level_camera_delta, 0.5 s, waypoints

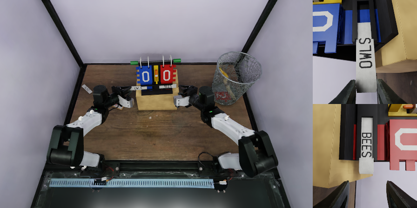R 121 750 539, -57 30 76, -3 -94 35, 43. L -155 764 555, 67 26 70, -1 94 -34, 23. Camera 959, -1 86 52, 100 1 0

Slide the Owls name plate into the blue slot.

R500500500 L527500501500499500477
